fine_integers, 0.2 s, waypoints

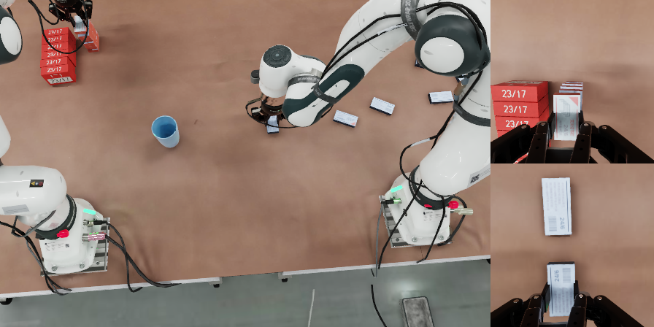R 281 -115 27, -1 -1 -100, 3 -100 1, 35. L 659 510 115, -2 5 -100, 6 -100 -5, 35. Camera -277 4 1184, 34 -2 -94, -8 -100 -1
28058,-11471,2695,31319,524,-178,3468,65876,50962,11512,-30922,-960,231,3474

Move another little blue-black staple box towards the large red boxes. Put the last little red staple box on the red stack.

28103,-11170,2201,31350,757,20,3,66397,50704,11142,-31364,-706,48,36
